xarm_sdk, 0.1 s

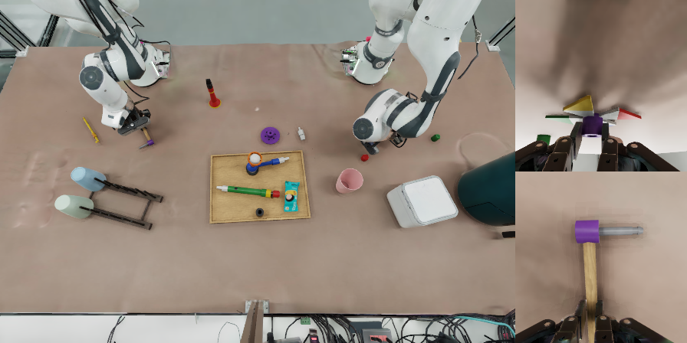R 287 -492 17, -11 -5 -99, 52 -85 -2, 11. L 311 592 24, -35 70 -62, -89 -45 0, 22. Camera 829 28 933, -34 -2 -94, 0 100 -2
right.set_servo_cartesian([286.6, -492.3, 17.4, -179.1, 6.9, 31.5])
right.set_gripper_position(111)
left.set_servo_cartesian([311.1, 592.2, 24.3, -179.9, 51.6, -63.1])
left.set_gripper_position(219)

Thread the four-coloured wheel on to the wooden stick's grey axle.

right.set_servo_cartesian([284.6, -465.0, 58.2, -182.4, 5.1, 32.0])
right.set_gripper_position(3)
left.set_servo_cartesian([315.3, 567.1, 65.8, -178.3, 50.4, -57.0])
left.set_gripper_position(1)
